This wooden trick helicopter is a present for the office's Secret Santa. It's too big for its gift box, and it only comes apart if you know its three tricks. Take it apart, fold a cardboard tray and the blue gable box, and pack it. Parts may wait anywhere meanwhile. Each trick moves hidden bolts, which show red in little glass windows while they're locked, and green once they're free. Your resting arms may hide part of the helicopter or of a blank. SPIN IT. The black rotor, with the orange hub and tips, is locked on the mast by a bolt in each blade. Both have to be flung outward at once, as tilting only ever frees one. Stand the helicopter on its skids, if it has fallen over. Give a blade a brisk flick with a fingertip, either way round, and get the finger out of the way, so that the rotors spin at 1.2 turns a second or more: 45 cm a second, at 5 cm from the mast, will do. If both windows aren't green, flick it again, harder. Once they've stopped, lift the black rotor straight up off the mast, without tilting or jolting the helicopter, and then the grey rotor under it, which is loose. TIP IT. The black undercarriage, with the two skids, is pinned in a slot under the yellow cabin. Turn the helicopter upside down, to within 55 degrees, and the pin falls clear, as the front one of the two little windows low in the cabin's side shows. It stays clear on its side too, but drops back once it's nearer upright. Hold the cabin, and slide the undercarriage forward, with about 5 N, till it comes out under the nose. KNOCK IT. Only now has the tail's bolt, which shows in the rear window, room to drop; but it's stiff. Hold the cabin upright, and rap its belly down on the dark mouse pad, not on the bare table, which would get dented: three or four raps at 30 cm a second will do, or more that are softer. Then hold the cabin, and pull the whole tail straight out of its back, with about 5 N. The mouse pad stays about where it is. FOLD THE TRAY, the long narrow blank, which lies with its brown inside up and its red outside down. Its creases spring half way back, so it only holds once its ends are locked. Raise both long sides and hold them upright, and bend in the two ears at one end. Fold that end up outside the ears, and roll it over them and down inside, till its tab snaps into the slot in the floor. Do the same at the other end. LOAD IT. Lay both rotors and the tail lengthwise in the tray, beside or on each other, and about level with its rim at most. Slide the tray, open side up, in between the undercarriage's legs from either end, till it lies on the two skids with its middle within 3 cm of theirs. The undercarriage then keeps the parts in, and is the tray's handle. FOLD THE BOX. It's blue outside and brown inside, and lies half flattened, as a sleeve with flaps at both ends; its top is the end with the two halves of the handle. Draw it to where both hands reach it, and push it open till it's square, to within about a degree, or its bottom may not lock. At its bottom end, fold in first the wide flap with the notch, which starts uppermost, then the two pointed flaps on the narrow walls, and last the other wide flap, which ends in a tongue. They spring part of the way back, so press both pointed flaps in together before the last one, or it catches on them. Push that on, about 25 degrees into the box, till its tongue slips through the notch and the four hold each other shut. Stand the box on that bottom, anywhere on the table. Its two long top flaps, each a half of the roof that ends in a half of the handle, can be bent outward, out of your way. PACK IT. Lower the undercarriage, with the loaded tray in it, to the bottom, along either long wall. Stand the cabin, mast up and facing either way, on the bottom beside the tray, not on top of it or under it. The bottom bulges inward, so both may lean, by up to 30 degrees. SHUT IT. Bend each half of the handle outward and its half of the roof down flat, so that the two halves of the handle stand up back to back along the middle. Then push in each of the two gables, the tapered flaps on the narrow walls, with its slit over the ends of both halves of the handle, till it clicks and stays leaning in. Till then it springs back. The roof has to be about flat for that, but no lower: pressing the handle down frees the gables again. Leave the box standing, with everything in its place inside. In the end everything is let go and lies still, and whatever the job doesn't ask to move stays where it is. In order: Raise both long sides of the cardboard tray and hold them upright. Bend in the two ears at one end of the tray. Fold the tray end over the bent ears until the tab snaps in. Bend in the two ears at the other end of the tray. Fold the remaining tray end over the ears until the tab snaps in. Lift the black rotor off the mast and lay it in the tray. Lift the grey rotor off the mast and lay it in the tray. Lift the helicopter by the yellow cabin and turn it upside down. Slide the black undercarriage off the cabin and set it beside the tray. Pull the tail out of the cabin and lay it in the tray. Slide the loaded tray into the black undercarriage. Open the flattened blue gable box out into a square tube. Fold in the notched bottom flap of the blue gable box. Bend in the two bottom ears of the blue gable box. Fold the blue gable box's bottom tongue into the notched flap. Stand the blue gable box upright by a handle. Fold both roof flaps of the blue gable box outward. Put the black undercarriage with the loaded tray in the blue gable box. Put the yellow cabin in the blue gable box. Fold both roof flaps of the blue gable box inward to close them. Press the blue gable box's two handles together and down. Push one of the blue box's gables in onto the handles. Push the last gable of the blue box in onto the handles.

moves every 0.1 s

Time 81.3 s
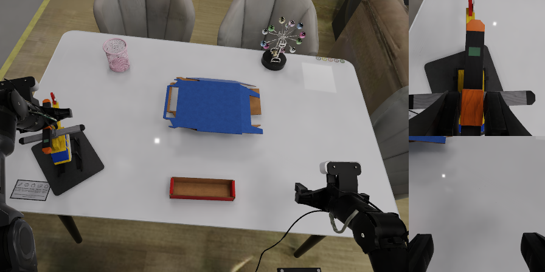C559 R582657313499578562600500501074 L410656350489589544597499526019

L499498499
hold
hold
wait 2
L510500503499505500500
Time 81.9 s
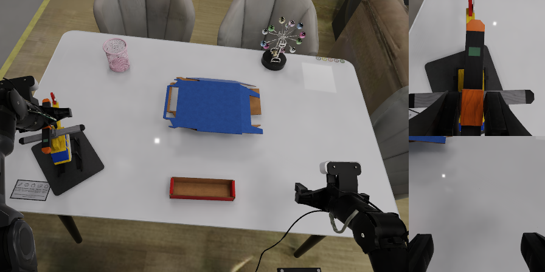C559 R582657313499578562600500501074 L410655350489589544597499526019

L521500506498510500500
L545499512496522502500
L563500516494532503500
L578503515494539504500
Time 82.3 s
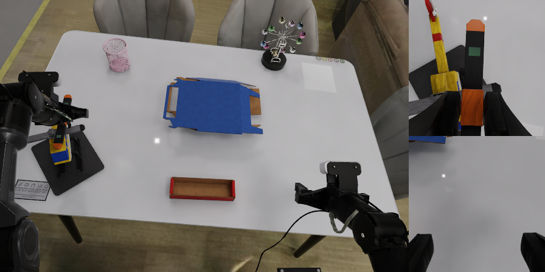C559 R582657313499578562600500501074 L424653353496590543600504502019

L584506511495541504500
L587509505496541503500
L587511500497541503500
L587515493497541503500
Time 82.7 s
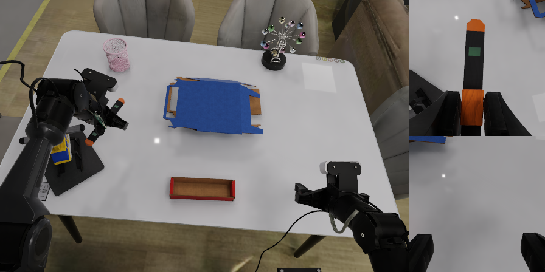C559 R582657313499578562600500501074 L451655354510591539590509457019

L586519488497541503500
L584524481495541503500
L582528476494540502500
L578532470493540503500
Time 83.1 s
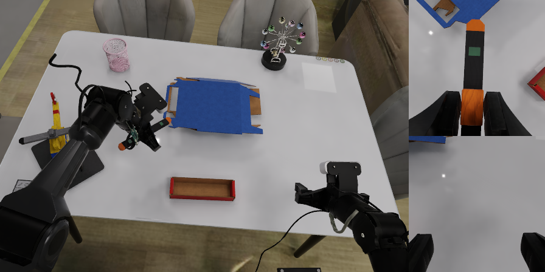C559 R582657313499578562600500501074 L474660349520593530565511424019

L576535465492539503500
L571537460492538503500
L567538457492537502500
L556534458492533501500
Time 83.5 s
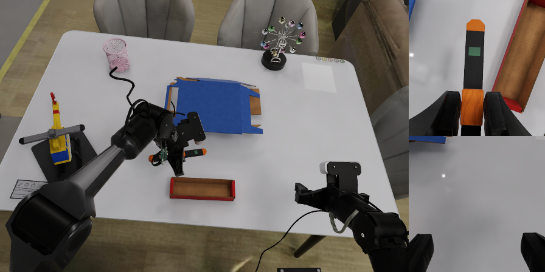C559 R582657313499578562600500501074 L496670337525596514526508404019

L547531461493528501500
L533523469494520500500
L524517476495513500500
L513511483495507499500
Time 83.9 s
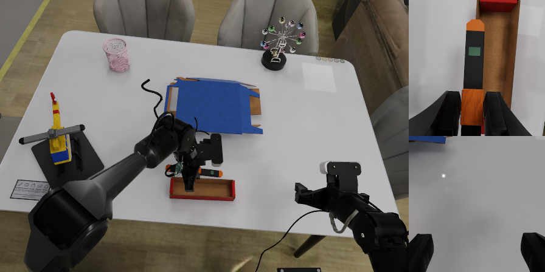C559 R582657313499578562600500501074 L508678328526597504498505400019

L507507488496503499500
L504504490496501499500
L503504491496500499500
L502504490496500499500
L502504491496500499500
L502504491496500499500
L502504490495500499500
L502504490495500499500
L502504490496500499500
L502504490496500499500
L502504490495500499500
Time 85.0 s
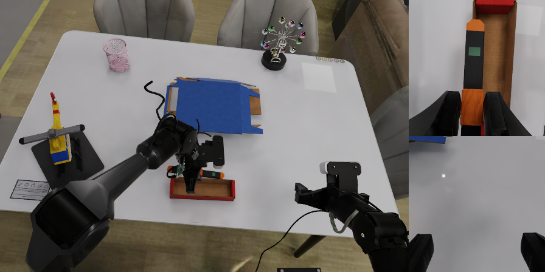C559 R582657313499578562600500501074 L509679328526596504497505400019

L502504490495500499500
L502503490496500499500
L502503491496500499500
L502503491496500499500
L502503490496500499500
L502503490496500499500
L502503490496500499500
L502504490495500499500
L502503491496501499500
L502502492496501500500
L501503492496500500500
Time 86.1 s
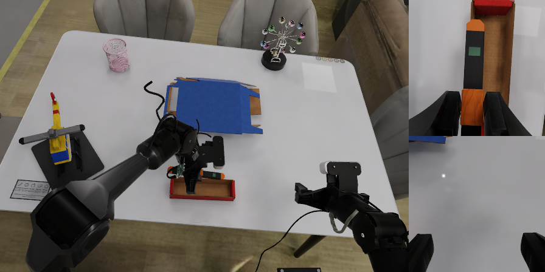C559 R582657313499578562600500501074 L509679327527596503497504400019

L501503492496500500500
L501502493497500500500
L501502493497501500500
L504514492496500500500
L508526491496500500500
L510533490496500500500
L512534490496500500500
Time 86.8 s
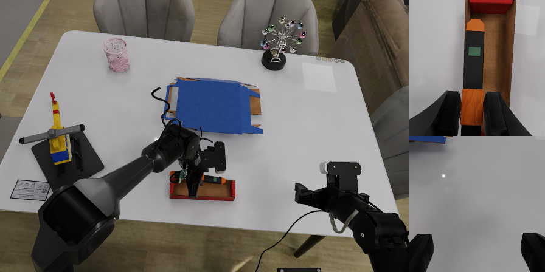C559 R582657313499578562600500501074 L511686326526597502497503400019

L511526492496499500500
L511520494497499499500
L511512494497499499500
L512506494497499499500
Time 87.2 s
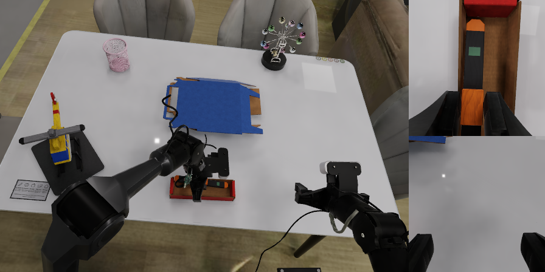C559 R582657313499578562600500501074 L514692326526597501496502400019

L509503494497499499500
L506500495497498499500
L504499495498498499500
L503498496498498499500
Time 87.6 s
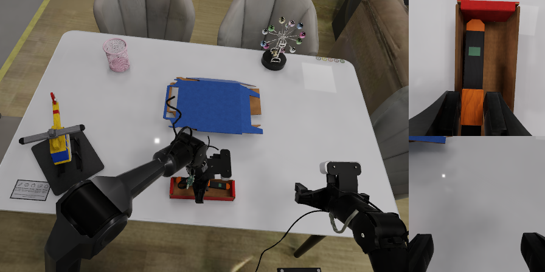C559 R582657313499578562600500501074 L516693325526597501496502400019

L503498496
L502499496
L502499496
L502499496
L502499496
L502499496
L502499496
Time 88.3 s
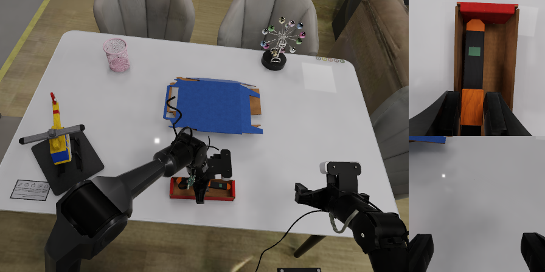C559 R582657313499578562600500501074 L516693325526597500497501400019

L501499497
L500499498
L499499498
hold
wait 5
